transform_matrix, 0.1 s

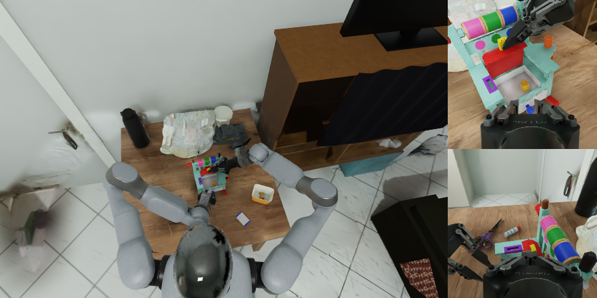R 512 35 195, -6 83 -56, 100 7 0, 0. L 427 25 129, 71 -13 -69, -26 -96 -9, 29. Camera -81 -37 1403, 52 0 -86, 3 -100 2
right matrix: -0.043 0.997 -0.056 0.512 0.554 0.071 0.829 0.035 0.831 0.004 -0.556 0.195; gripper: 0.000
left matrix: 0.657 -0.258 0.709 0.427 -0.240 -0.962 -0.127 0.025 0.715 -0.086 -0.694 0.129; gripper: 0.029

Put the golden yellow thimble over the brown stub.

right matrix: -0.043 0.998 -0.056 0.512 0.554 0.070 0.830 0.036 0.831 0.004 -0.556 0.195
left matrix: 0.668 -0.112 0.736 0.439 -0.098 -0.993 -0.062 0.019 0.738 -0.030 -0.674 0.128; gripper: 0.028
